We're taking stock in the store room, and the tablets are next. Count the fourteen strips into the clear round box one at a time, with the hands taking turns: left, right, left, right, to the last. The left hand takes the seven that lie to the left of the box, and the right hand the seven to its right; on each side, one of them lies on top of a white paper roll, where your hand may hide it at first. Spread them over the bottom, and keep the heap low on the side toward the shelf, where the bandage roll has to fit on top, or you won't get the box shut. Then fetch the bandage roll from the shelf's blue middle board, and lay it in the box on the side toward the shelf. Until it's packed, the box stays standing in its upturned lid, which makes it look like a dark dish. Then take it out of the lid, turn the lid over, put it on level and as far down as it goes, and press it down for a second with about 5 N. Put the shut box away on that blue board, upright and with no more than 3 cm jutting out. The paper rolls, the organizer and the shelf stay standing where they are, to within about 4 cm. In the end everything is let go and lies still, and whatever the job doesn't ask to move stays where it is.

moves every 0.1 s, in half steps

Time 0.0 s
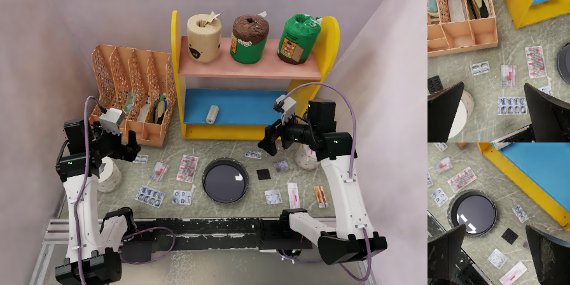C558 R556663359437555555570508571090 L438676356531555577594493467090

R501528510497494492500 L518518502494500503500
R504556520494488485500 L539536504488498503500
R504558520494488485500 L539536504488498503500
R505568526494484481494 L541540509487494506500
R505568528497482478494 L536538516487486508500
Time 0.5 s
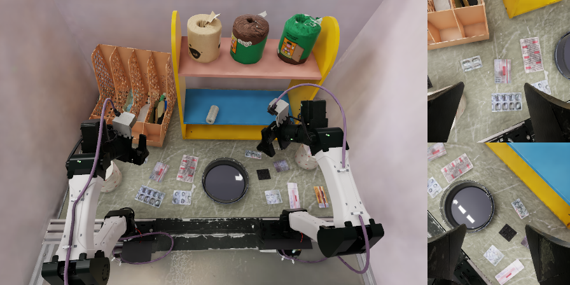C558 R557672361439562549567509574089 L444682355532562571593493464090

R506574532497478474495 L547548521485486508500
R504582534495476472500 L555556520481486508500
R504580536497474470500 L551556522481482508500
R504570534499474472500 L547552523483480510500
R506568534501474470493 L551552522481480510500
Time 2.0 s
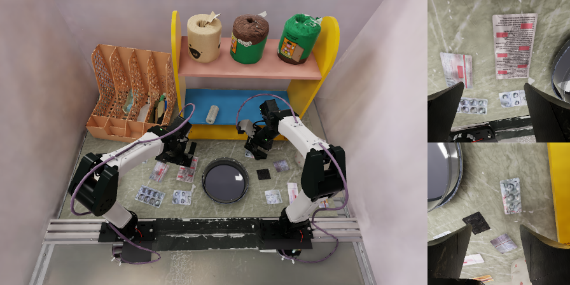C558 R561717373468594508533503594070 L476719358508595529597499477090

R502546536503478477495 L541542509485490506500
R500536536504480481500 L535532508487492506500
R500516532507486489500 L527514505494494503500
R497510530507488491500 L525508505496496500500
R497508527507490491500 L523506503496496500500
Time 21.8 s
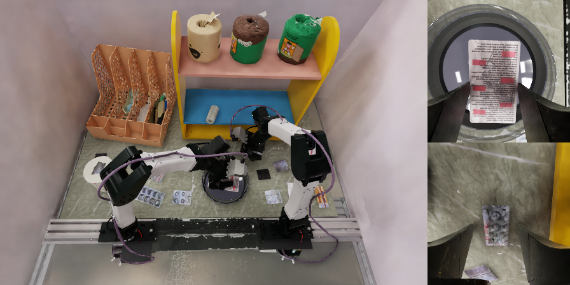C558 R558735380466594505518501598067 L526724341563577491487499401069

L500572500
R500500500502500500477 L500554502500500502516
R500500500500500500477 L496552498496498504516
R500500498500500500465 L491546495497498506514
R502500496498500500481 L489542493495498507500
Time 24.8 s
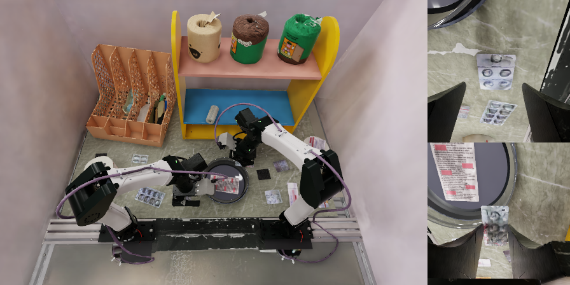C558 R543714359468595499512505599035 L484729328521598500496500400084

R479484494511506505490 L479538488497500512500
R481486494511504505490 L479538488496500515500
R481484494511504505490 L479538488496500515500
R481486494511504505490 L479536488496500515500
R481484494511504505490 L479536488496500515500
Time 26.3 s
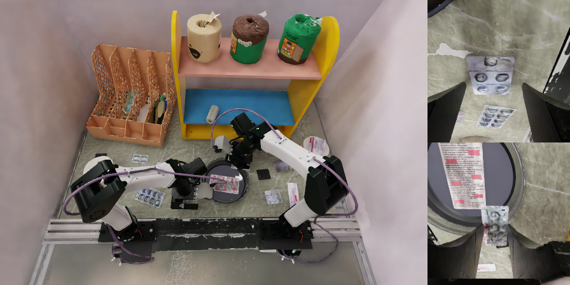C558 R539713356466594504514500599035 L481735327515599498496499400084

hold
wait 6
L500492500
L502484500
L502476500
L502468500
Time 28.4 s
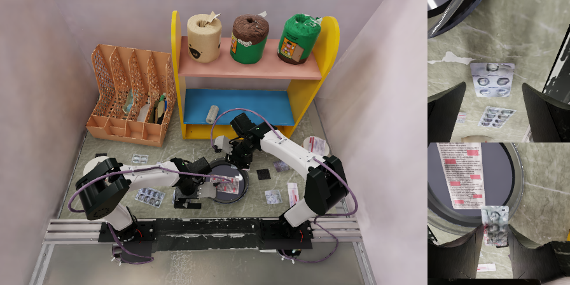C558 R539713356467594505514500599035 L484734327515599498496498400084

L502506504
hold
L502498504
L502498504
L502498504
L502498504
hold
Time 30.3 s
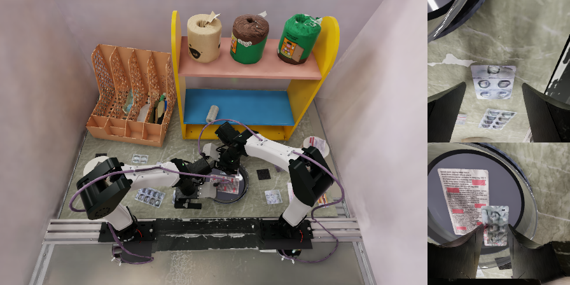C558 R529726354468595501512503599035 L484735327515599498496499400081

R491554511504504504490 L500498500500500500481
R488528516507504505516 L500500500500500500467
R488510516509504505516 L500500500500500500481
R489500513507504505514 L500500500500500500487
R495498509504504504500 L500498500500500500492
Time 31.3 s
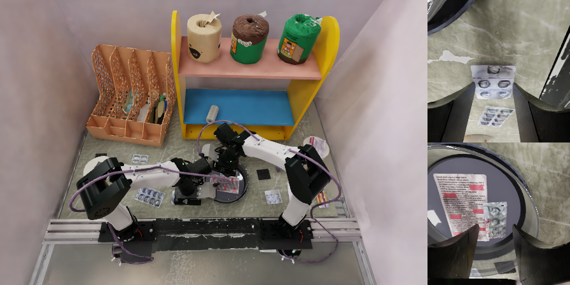C558 R528727355468595501512503599050 L483734327513599497496498400055

R526386513502530502500 L513448507502498496490
R521406512504526502500 L511456505502498496490
R531408510502532500506 L512458503502494498490
R539412506500536496506 L514458502500492498490
R543398509500540496505 L523450503502490498490
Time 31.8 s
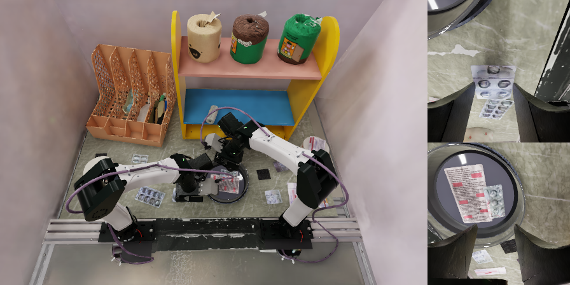C558 R531712356470595506527503596055 L486727328514599498498498400055

R563388509502550498500 L531440505502488498490
R582388499502556498500 L532436502500486498490
R601414484500556496507 L528440501500486500490
R606438474500552496507 L522448499498486502490
R601460470500546496505 L516460496497488506490
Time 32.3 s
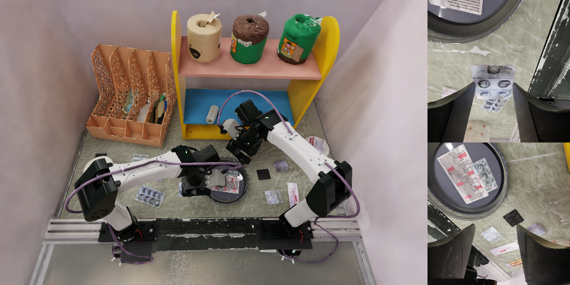C558 R544697357474595515553502585062 L492716330518598502505501400055

R601478466497544494500 L516464496495488507490
R603490466495544494500 L518464498497488506490
R599494468497542494500 L520464498496488504490
R600494474497542494507 L522462499498488504490
R600492478499542494507 L524462499498488504490
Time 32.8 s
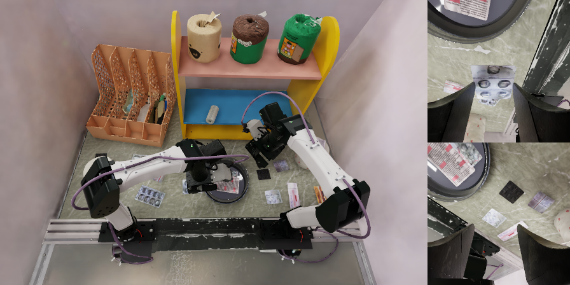C558 R560695352479596518570502571064 L496709331517599502511500401055

R593492483500540496505 L524464501498488504490
R595494487498542496500 L528464501496488504490
R596496491498544496500 L530464501496486504490
R580496493498536496500 L524470499496488504490
R580498497498536496506 L526478499498484504490
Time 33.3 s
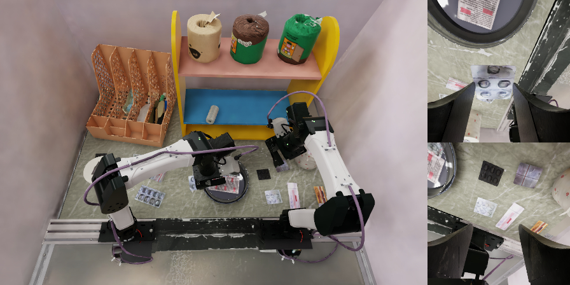C558 R579695352487597521588502547070 L503701332517599503519500402055

R583498501496538496506 L528486499499480506490
R571496502498532496500 L526490501498482504490
R576496511498534496500 L532500502498482504490
R577494521498534496500 L533506504498480504490
R571490524500530498500 L533506504500482502490
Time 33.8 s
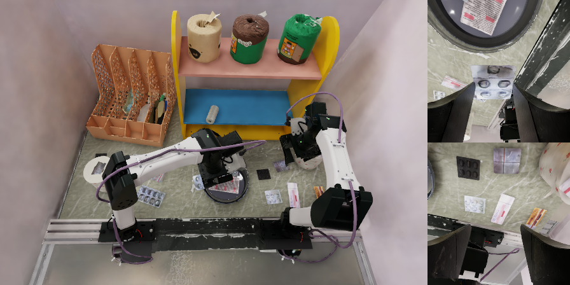C558 R591696353492598519596502528075 L507700333515599504528500404055

R580490529500536498505 L543512505500480502490
R580488531500536496505 L545516505500480500490
R570488530502532496500 L545514507502482500490
R578490531500538496500 L547522509502482500490
R580490531500542496500 L553526510502482498490
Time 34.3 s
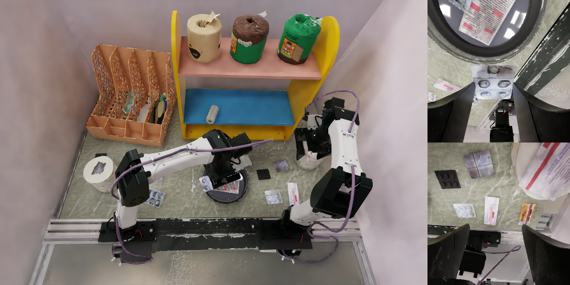C558 R606697358496598518600503505079 L514704333512599505538500408055

R572486530502538496500 L552522510502484496490
R576490532499542494505 L554526512504484496490
R575492536499544494505 L556528512504484496490
R566490535502540496500 L554522512504488496490
R562502545500536496500 L556526512504488496490
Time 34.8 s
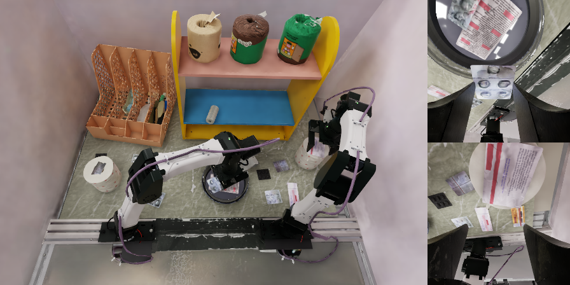C558 R618697366501599516598502482084 L521709335511599505546500411055

R548506551500530496500 L552526510504488496490
R541506560502526496500 L550524510504488496490
R530512553502520496507 L543522509504490496490
R519510544504514496507 L537518508504492496490
R515506539505510493505 L533514506504494496490
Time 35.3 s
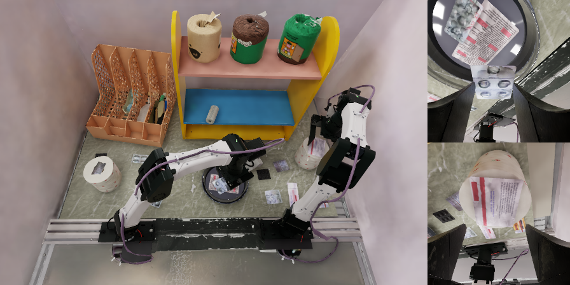C558 R623702374501599513596502472090 L526713336510599506551500414055

R514504537507508493500 L531510507506496495490
R512502535507506493500 L529508507506498495490
R512500533507506493500 L525508505504498496490
R514498533507506493500 L525508505
R514498531507506493500 L525508507
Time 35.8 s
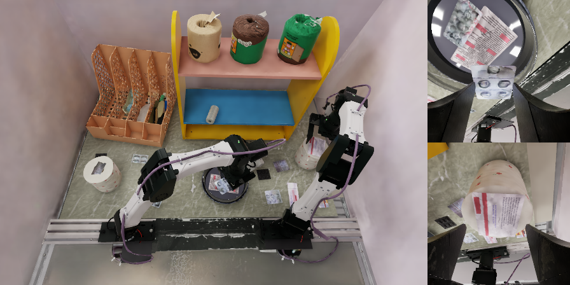C558 R623704378502599513596502471090 L528714336511599507552500415055

R512498531505504493500 L525510507504498496490
R511496527505504493500 L523508505
R511492523505504493500 L521506504
R512490517505504493500 L519504504
R512488513507506493500 L519504504
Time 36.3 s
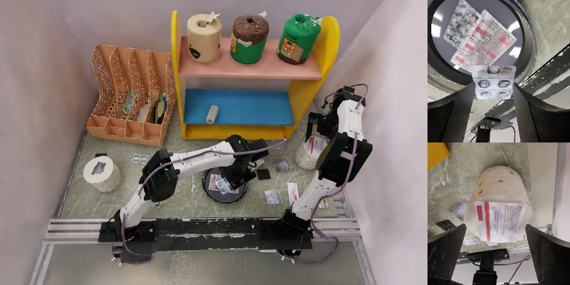C558 R623706380502599513596502472090 L529715337511599507553500415055

R514488513507506493500 L519504504
R512488513505506493500 L517504504
R511488511506504495500 L510502503
R507490507504502496500 L504500502
R504496504
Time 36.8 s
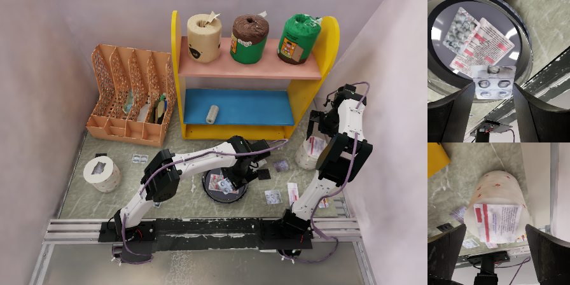C558 R625704381505599515595500470090 L531716337512599508553500415055

hold
hold
hold
hold
R496508484500502502500 L498528498
R492518467502504502500 L498556498
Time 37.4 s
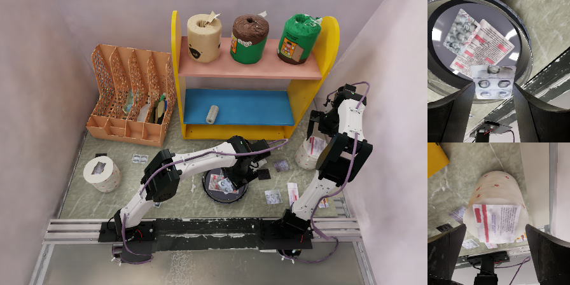C558 R625705381505599515595500469090 L532717337513599509553500415055

R492526467 L496584496
R493522471 L491596495
R499506490506502499494 L500580496
R499506492502502500494 L504564500
R499504490502502502493 L502544500500498500517
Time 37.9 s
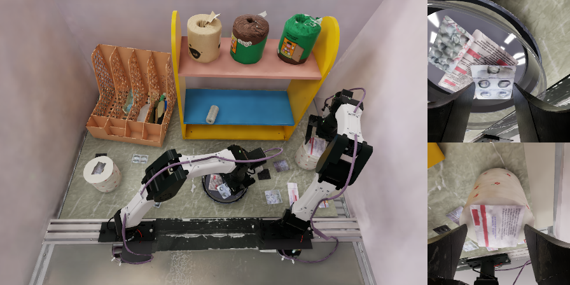C558 R624708379505599515595500469085 L531729337513599509553500415055

R499502488 L498530498500498500517
R497502488 L491520495498500502514
R497502488 L487518493
R497500488 L485486494497500506500
R499498488 L485456492497500506500
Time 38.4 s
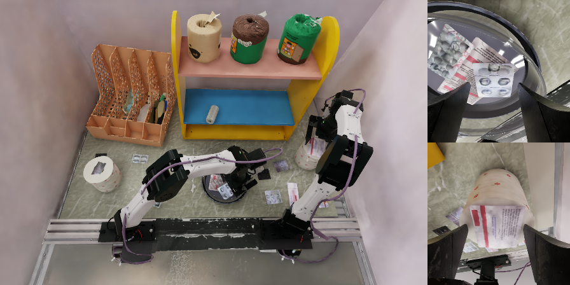C558 R624709379506598516595500469083 L532730337514599509553500416070

R497498490 L485454494497500506500
R497498492 L480432498498492502500
R495498494 L464420502498486502500
R495498494 L452408503498480504500
R497498494498500500479 L433408516502476500505
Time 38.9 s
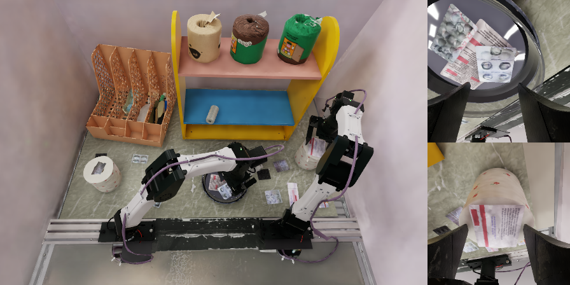C558 R624709378505598517595500468080 L529723336510599508557501418071

R497498494498500500479 L418416525504474496505
R497500494498500500484 L397436532504474496500
R498502496 L412460526500480500500
R498502498498500500491 L418476524500482500500
R498502498498500500491 L422484521500484500500
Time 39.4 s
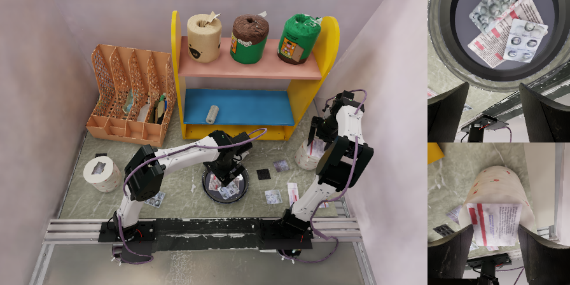C558 R623708378505599516595500468065 L517715341511599510567501426075

R500502500498500500492 L402488521500482500500
L426478521502486496500
L429476526505486493500
L429480526505488493500
L410490522504486498500
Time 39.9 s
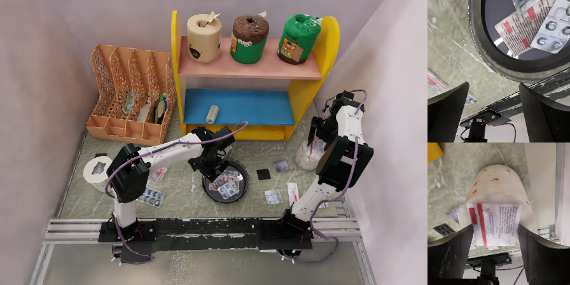C558 R623708377505599516595500468065 L502715344508599511575501434075

L428488520502490498500
R500480502 L426490525504486496506
R498458502500504500490 L426496523504486496506
R498438502 L408504521502482498500
R500448504 L429496516502486498500
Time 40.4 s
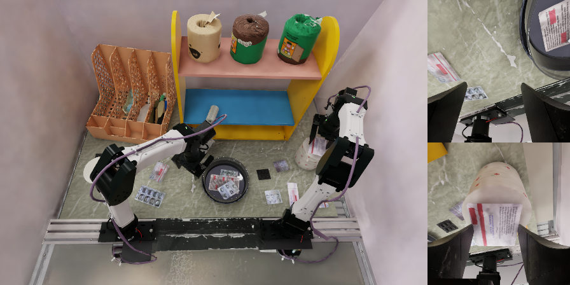C558 R623704377505599516594500467065 L489716348506599511582502443080

R474462487500508500490 L432500520504486496500
R448476472498514500490 L432510518504486496500
R425472462498518500490 L413520518504484498500
R438470469502514498490 L431512516504488498500
R438472469504514496490 L438514519504488496505
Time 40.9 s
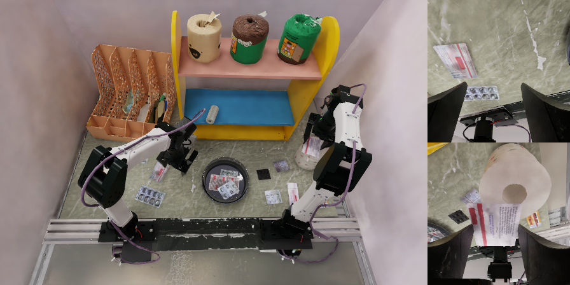C558 R614699373505599514592501462065 L474719352504599512589502455080

R440486467504518496490 L442520519506490495505
R425496458500520498490 L426532519504486496500
R438494471502514498490 L435524515504488496500
R438492473506518497490 L446524516504492496500
R438494471504522496490 L455528515505494493500
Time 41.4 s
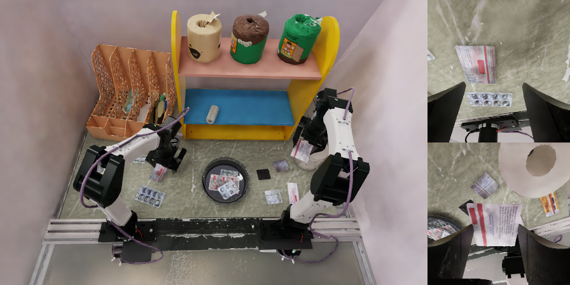C558 R601697366506599513589501454065 L462726355502599513594503465085

R425500462502524496490 L449540514505492493500
R439496477504518496490 L455534509504494496500
R441500477504522496490 L473524507504498496500
R439504477504524496490 L494518505504504496500
R424510470502526496490 L500522500502506496500
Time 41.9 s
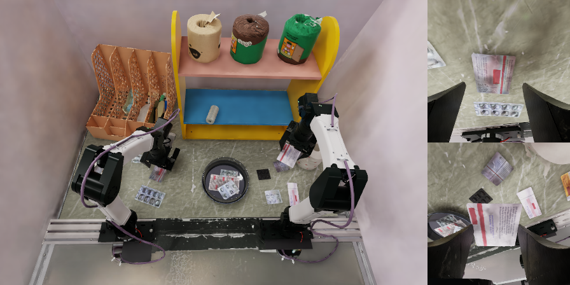C558 R587697361508599512584500445065 L456731358502599516595503470085

R437506479504520498490 L497522492498504496500
R440508483504524498490 L497522490498504496500
R440512483504526496490 L497520490496504496500
R425518480502528496490 L497522488496504496500
R440514485502522496490 L499518490496504496500
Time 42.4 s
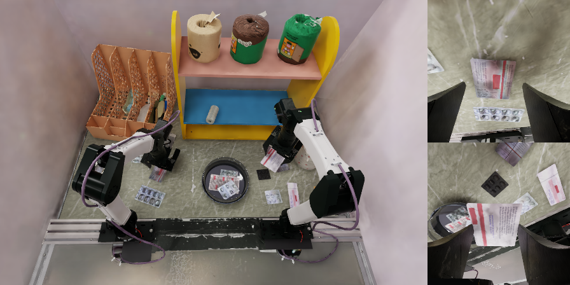C558 R572700357510599511579499438065 L456733358502598517595503470085

R442514489504524496490 L499516488494504497500
R441518491504526496490 L499512488494504497500
R428524486502526496490 L496512486494504497500
R441522491502520496490 L497510488496504498500
R441528495502522496490 L497508488496504498500
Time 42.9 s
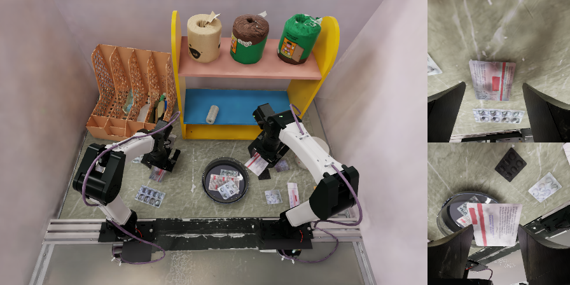C558 R559701354510599512573501432065 L456734358503599517595503469085

R439534499499524494490 L497508488
R425538499501524494490 L499506492
R438534501502518496490 L499502494
R436530507504520496490
R433526512506522497490
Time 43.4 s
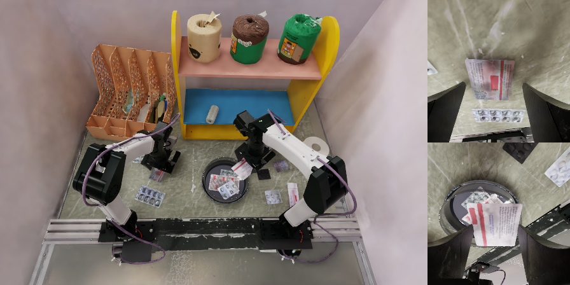C558 R547706351513599508566497425065 L456735357504599515594501467085

R423528513506522497490
R429522514508516499490
R440516517510516501490
R450510518508514501490
R451510516508512499490
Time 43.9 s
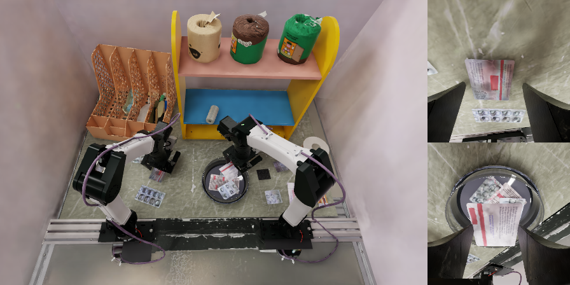C558 R536711351515599507559497419065 L456735357504599515594501467085

R455510515506510499490
R463510512506508499490
R471508513506506499490
R473506513506506499490
R473506513506504499490
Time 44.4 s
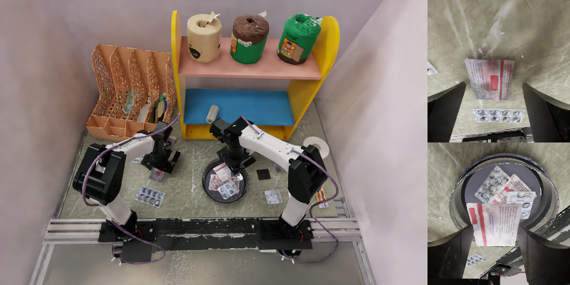C558 R529713351515599507554497416065 L456735356504599515594501467085

R473506511506504499490
R475506511
R479504510
R485502512
R489502511
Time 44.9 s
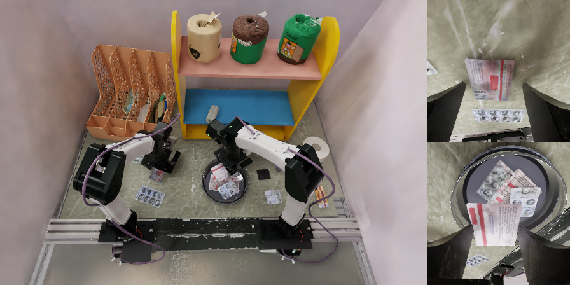C558 R527714351515599507553498415065 L456735356504599515594501467085

R491500511
R491500511
R491500511
R493500511
R497502508
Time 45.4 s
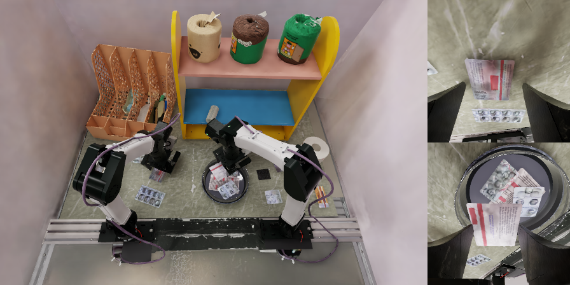C558 R526714352515598508553499415065 L456735356504599515594501467085

R498502504
hold
hold
hold
hold
hold
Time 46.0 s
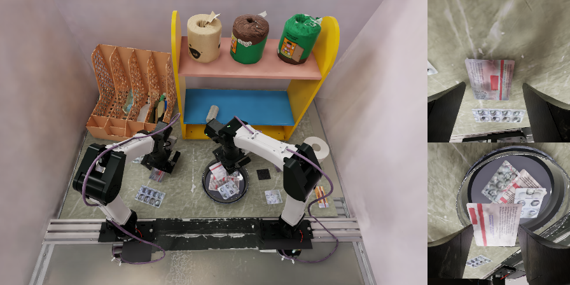C558 R526714353516598509553499415065 L456735356504599515594501467085

R500528498 L500500500500500500481
R500556498 L500500500500500500481
R502582496 L500500500500500500468
R507600491 L500500500500500500481
R503584494 L500500500500500500487
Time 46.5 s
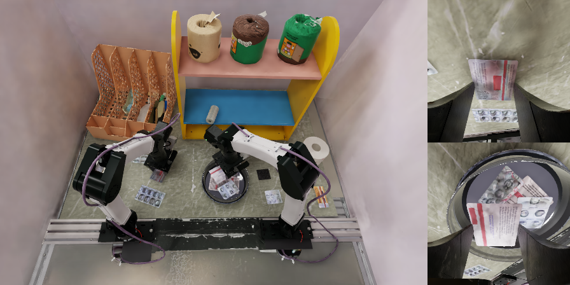C558 R526724352516598508553498415065 L456735356504599515594501467057

R500564498 L500500500500500500492
R498538500500500504516 L500488500500500500492
R502524498500500502516 L500476500500500500492
R507516493498500500514 L510460499
R511512489 L520444502502498498490
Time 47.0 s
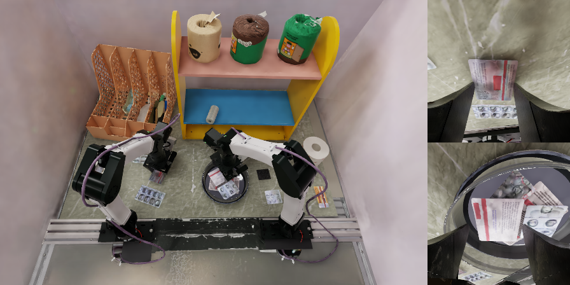C558 R524729354514598511553502415080 L456733355503599512594501467057

R513486486 L543434505504496498490
R515458486496500496500 L559432505506494497490
R523430487496506496500 L568440496504494498490
R529406491498514498500 L564448493502494500490
R535404490498516498500 L552456494502492500490
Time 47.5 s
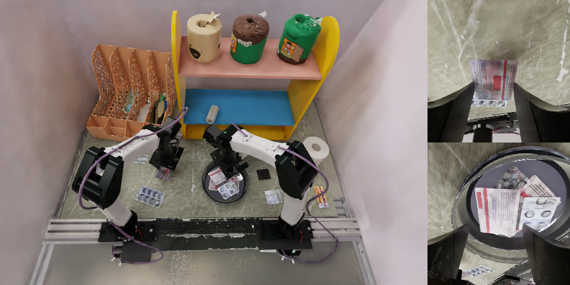C558 R524722354515598510552501415080 L465724354504599513595501469057

R563420487498520498500 L550458496504492500490
R591442489496522498500 L552460496504492500490
R604462490494524497500 L552464496504492500490
R611482487494522497500 L556466498504492500490
R609496483493516495500 L558470497502492500490
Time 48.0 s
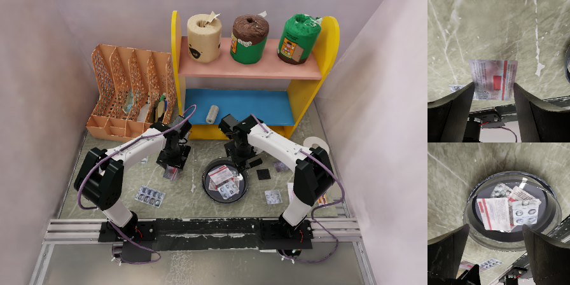C558 R537712356515598509538502408080 L473719352504599515596500472057

R605506482493512495500 L556474498502492502490
R601514486494514497500 L558482495500492502490
R597522489496516498500 L558488493500490504490
R589528490498516500500 L556490494500490502490
R584540492500514500500 L560490495500490502490
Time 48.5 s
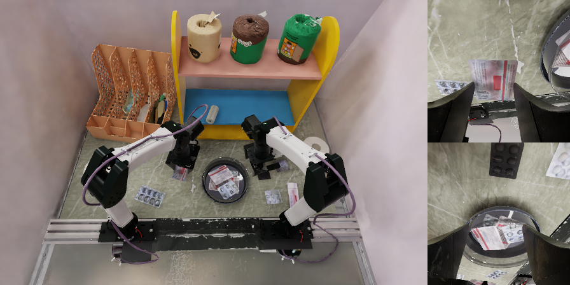C558 R556716355518598503525498403080 L482715350503599515597501476057

R576548495502512502500 L560492495500490502490
R568554498502512502500 L560494495500492502490
R563562501502510502500 L564496493502492502490
R557566504504510502500 L566496492502492502490
R547562503504506502500 L560496495502492502490
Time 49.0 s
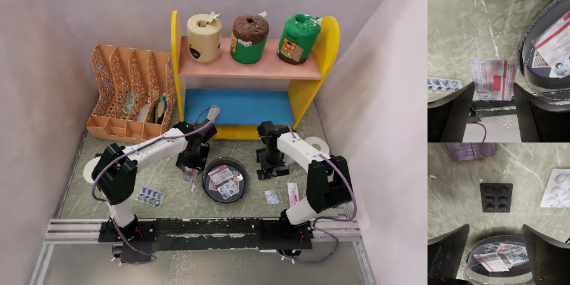C558 R568727355518598500513498401080 L493715349502599515598501479057

R530554501 L566498494502492502490
R514546500 L572500492502492502490
R506540495 L581500489502492502490
R507536491 L585500486502492502490
R507526489 L561500491502492502490
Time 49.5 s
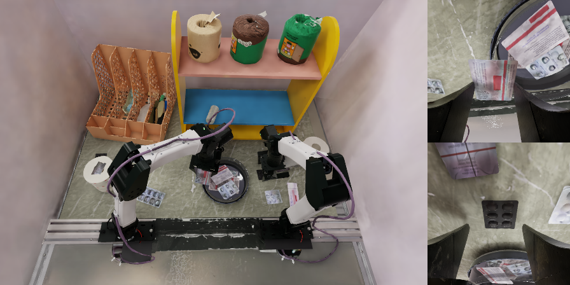C558 R570733357517598503512501401080 L505715346502599515598501482057

R509520487 L553502492502492504490
R508516485 L545502493502494504490
R510514481 L552502494502494504490
R510514479494498499500 L545502493
R510514479494498499500 L538504494
